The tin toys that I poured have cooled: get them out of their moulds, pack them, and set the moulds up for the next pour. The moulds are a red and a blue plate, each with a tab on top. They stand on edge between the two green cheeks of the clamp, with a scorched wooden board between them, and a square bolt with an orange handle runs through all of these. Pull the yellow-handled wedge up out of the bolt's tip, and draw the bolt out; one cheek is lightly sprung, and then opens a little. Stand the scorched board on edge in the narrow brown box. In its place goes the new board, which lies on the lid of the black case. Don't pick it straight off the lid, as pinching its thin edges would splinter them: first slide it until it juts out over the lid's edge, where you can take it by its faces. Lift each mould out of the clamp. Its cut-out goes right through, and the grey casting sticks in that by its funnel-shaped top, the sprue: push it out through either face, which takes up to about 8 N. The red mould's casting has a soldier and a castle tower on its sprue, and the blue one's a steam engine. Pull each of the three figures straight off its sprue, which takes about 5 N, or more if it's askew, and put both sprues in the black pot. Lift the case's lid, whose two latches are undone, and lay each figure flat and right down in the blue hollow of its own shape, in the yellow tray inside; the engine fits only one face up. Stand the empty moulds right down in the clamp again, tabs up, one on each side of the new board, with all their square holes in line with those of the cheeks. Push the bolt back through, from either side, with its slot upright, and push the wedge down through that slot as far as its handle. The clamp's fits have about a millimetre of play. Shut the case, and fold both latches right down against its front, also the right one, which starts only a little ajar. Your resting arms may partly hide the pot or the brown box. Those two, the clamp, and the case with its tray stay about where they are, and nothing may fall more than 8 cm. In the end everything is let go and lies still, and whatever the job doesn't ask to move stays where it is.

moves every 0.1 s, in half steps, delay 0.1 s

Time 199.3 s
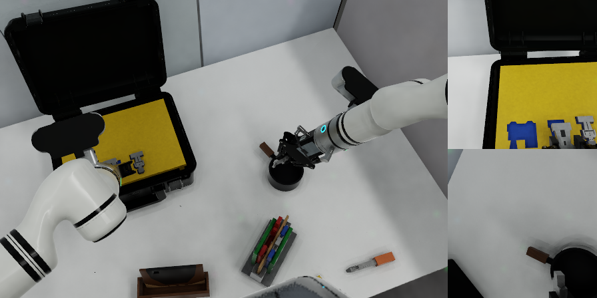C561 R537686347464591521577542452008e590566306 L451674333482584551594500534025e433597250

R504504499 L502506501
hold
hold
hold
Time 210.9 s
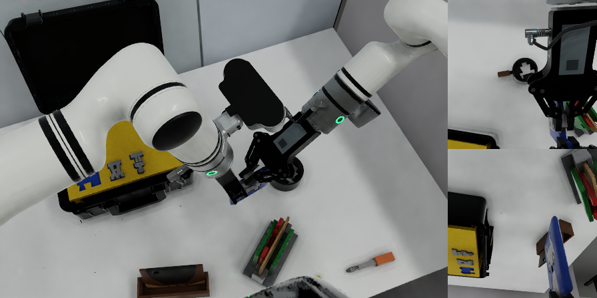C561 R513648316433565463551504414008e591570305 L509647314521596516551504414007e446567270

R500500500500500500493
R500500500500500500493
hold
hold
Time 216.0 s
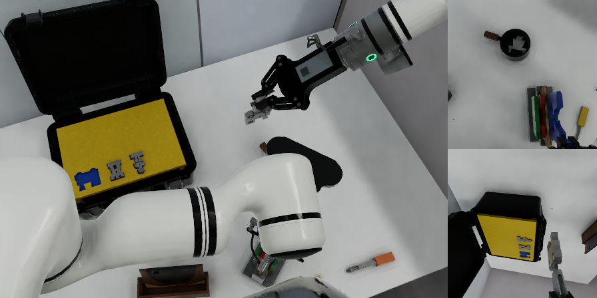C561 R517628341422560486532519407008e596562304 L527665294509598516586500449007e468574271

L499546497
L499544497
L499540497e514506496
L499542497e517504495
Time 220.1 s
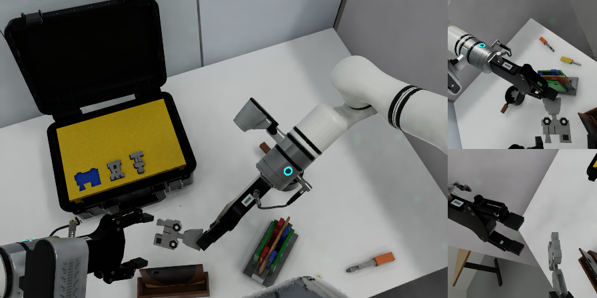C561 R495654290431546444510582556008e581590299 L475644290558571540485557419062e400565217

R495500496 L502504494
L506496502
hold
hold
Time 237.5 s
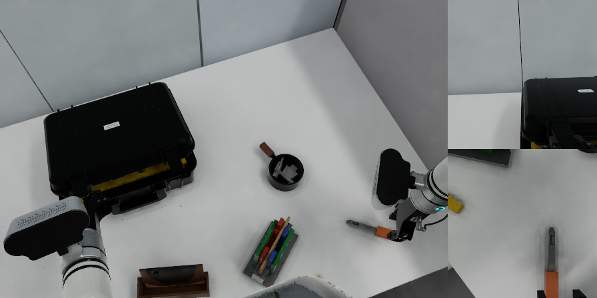C561 R591695312500600500530500595035e616572285 L442664316468554578593501538025e429611220

L503554486504502501490e520518469
L501540490
L502530494
L501522496
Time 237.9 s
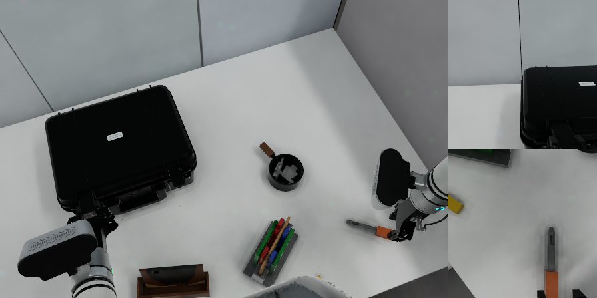C561 R591695312500600500530500595035e616572285 L442673313468552579593500537025e431613216

L501518498500502500490
L501510498
hold
hold
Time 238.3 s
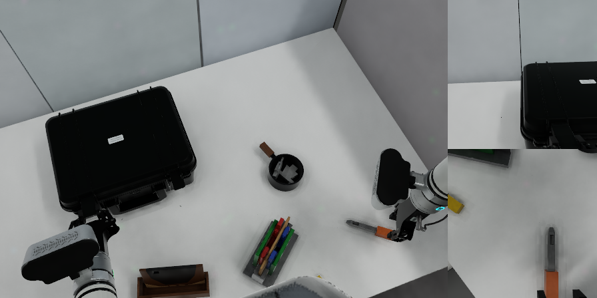C561 R591695312500600500530500595035e616572285 L442675313468552579593500537025e432613216

hold
R500518500500504500500 L502500501500502500514
R500536500500506500500 L502500501500502500511
R495546496 L500500500500500500507
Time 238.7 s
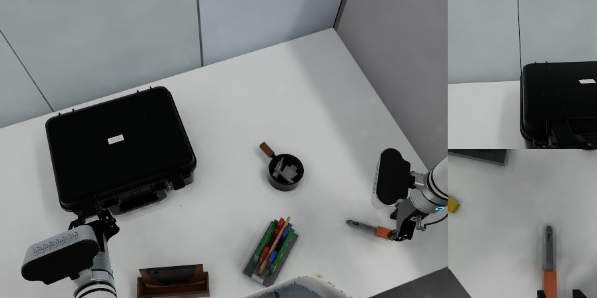C561 R591698312500600500532500595035e615574285 L442675313469552579593500536034e432613216

R494546494
R494538494 L498486506502500501500
R491528495 L496470511506498502500
R493516495 L495470509504498501489
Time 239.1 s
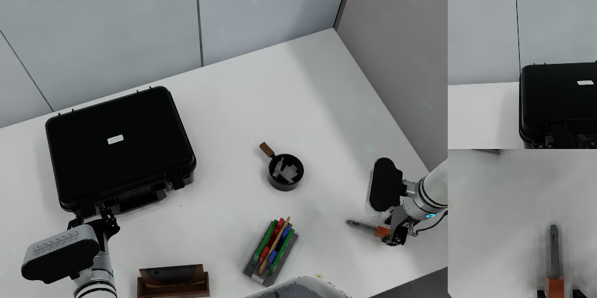C561 R591706312500600500532500595035e613580285 L442673314468551580593500537035e431613216

R495506496 L496478505502500501489
R497502497500502500472 L497490503500500500479
R499502497500502500472 L496496501500498500485e505504493
R497502497500500500482 L497516501500498500482e511508493
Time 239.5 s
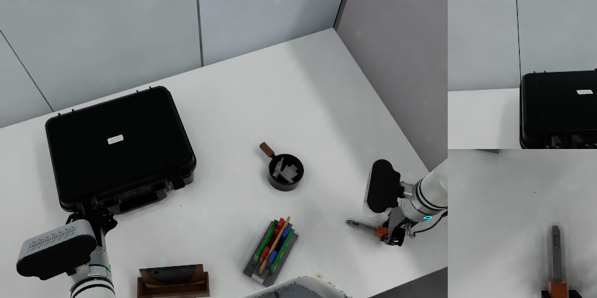C561 R591706312500600500533500594017e612581285 L442670314468550580593501537011e431613216

R497502497500500500490 L502536501501500498490
R497502497500500500490 L503546499
R496502499500500500490 L501548498
L502546501
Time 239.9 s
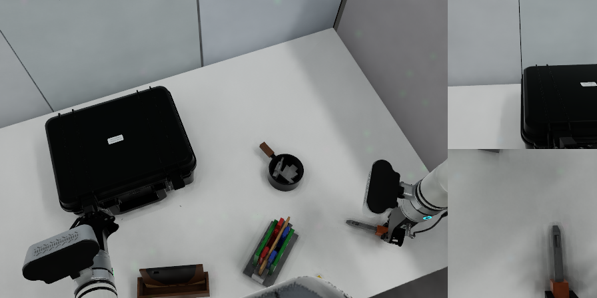C561 R591706312501600500533499594017e612581285 L442677315468550580593500537000e434615216

L501546503
L501536509
L499528515
L497520520
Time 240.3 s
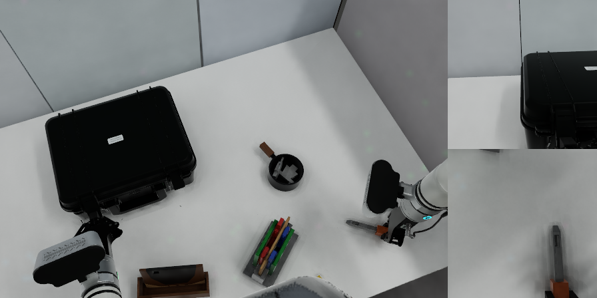C561 R591706312501600500533499594017e612581285 L441686316468550580593500537000e438616218

L495516521
L495508520
L496502518
L497500516
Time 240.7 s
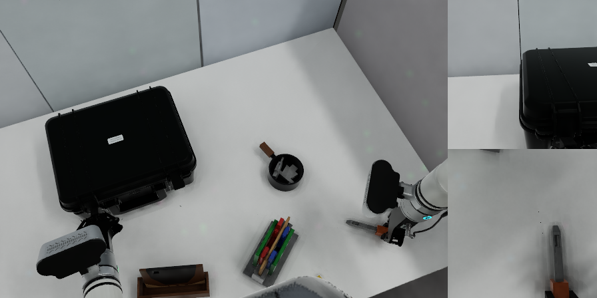C561 R591706312501600500533499594017e612581285 L440688319468550580593500537000e439616221

L495500515
L498498512
L502498507
L506498506
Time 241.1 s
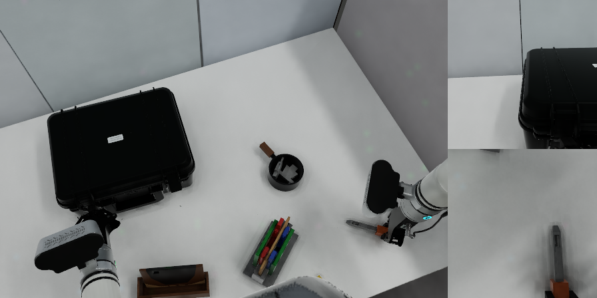C561 R591706312501600500533499594017e612581285 L438689320467550580593501537000e439616222

L506498506
L507496505
L507496505
L507496505
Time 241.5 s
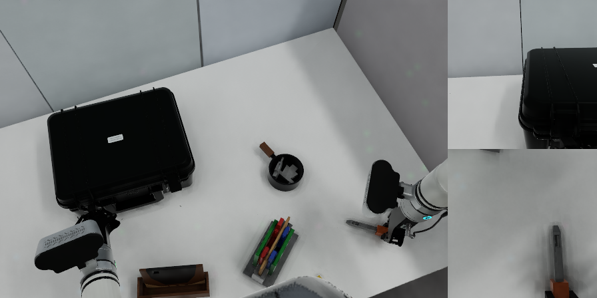C561 R591706312501600500533499594017e612581285 L438689320467550580593500537000e439616222

L505498504
L505498504
R496480499 L511492487
R496460499 L517486470
R497436503500492500490 L517488459
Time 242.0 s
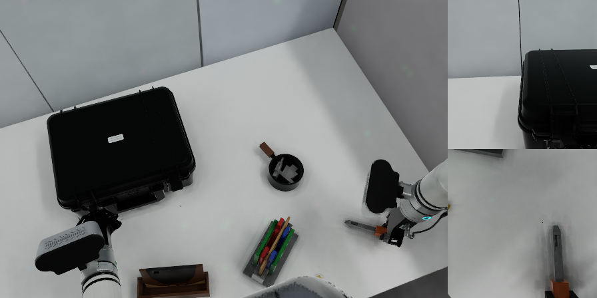C561 R590704311500600500533500594017e613579285 L441687319469550581593500537000e439616221

R490422503500484500490 L503492456
R475400506501472498490 L499498474
R464384504501464498490 L493502489
R452386509503452499490 L493502495
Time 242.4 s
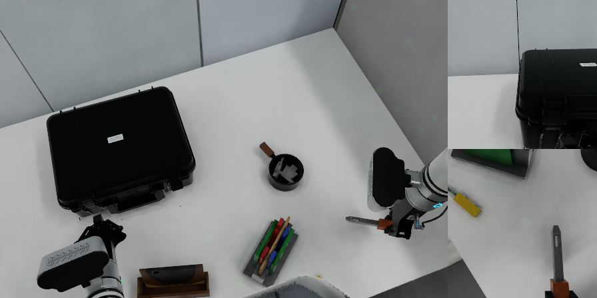C561 R583684310499600499514501599017e616565288 L443686314469550581593499536000e438616216

R447396507503446499490 L493502495
R436418507502442501490 L493502495
R430438507502438501490 L493502495
R428456504503438499490 L497502497
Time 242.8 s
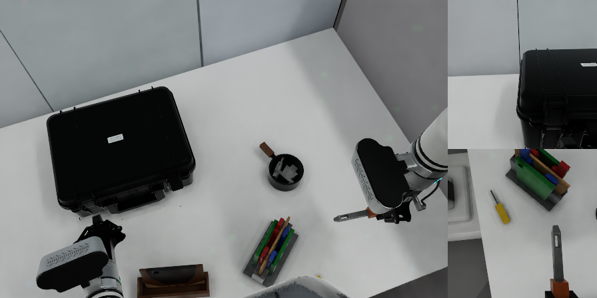C561 R571667311500600499471501596017e612554293 L442686313468550581593500537000e438616216

R427464504502438501490
R421472502500434500490
R415476500500430500490
R406480501500424500490
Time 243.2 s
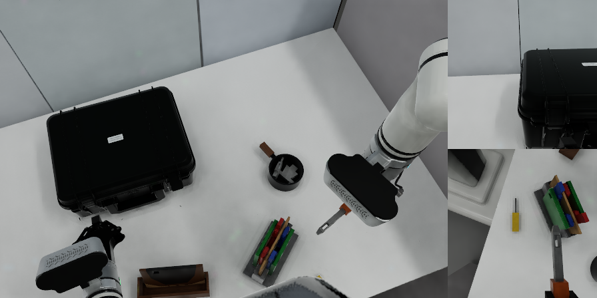C561 R556661311500600500428500570017e602554301 L442686313468550581593500537000e438616216

R403484500500420500490
R399488498499418502490
R399490496499418502490
R408496497502424501490
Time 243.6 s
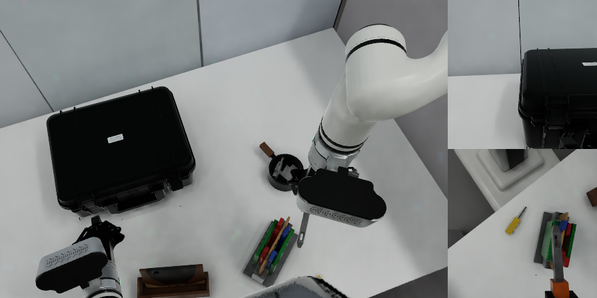C561 R539658312500600500403500523017e589556307 L442686313468550580593500537000e438616216

R412502497502430501490e410504519
R420510497500436500490e415506512
R422510498500440500490
R423524496500438500490
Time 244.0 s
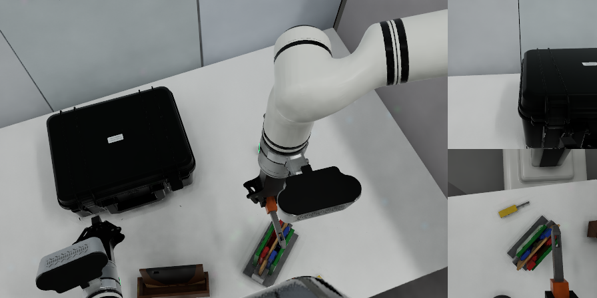C561 R520659312499600500406499466017e570559311 L442686313468550580593500537000e438616216

R421536495500434500490
R428560494500442500490
R434578494500450500490
R448590492500458500490
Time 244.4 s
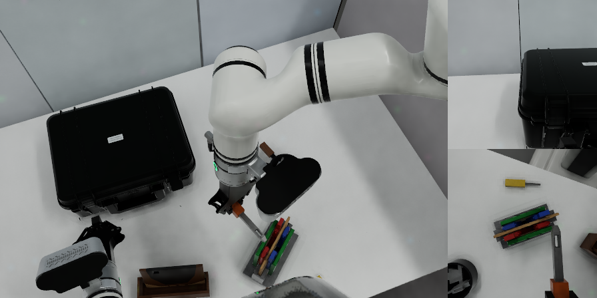C561 R507668312499600500427499432017e556565309 L442686313468550580593500537000e438616216

R452594492500464500490
R468580489500474500490
R479562486500482500490
R500534487498490499490
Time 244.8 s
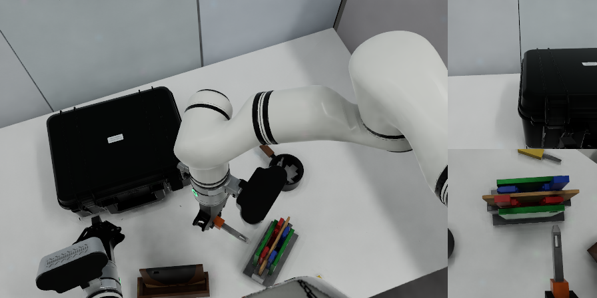C561 R498686311499600500448500415017e546577304 L442686313468550580593500537000e438616216

R514516484
R513506492
R506500502
R501498504
